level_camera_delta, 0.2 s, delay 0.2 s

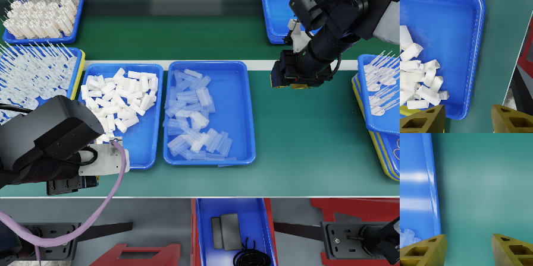R 212 433 298, -10 99 12, 99 10 3, 39. L -223 427 100, 3 98 22, 13 21 -97, 39. Camera 565, 0 93 36, 100 0 0

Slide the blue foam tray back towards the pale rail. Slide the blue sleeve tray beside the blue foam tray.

R499492502504500501501 L501493501501499499501
